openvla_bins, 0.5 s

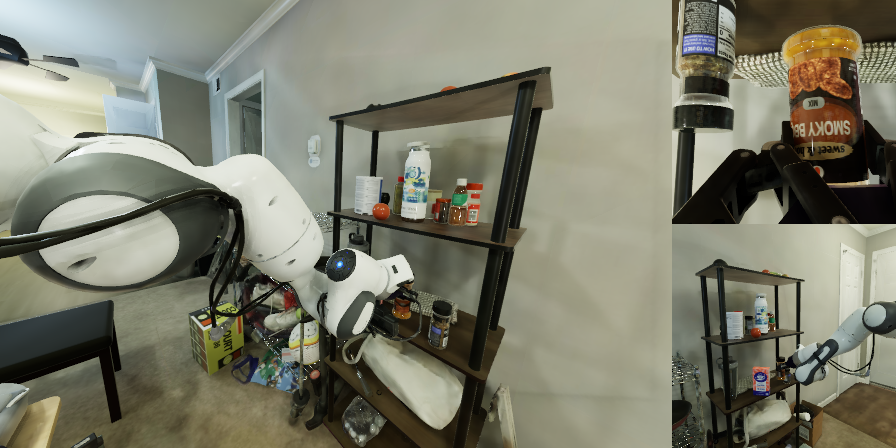R 207 213 680, 58 39 72, -72 -18 67, 50. Camera 124, 5 -98 -20

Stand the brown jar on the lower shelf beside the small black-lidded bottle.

141 148 146 128 128 128 29
